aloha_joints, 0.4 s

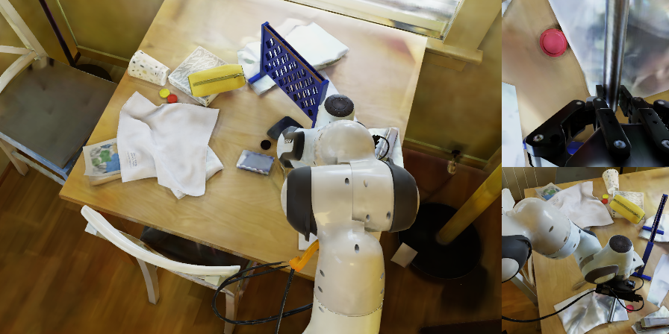R joints 2 35 -7 -117 7 157 -51, 606 -51 23, 7 -2 -100, -67 74 -6, 19. Camera -84 164 1367, 45 0 -89, 0 -100 0
[0.042, 0.614, -0.115, -2.049, 0.122, 2.738, -0.884, 0.23]

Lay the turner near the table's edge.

[0.063, 0.384, -0.122, -2.224, 0.078, 2.678, -0.921, 0.00]
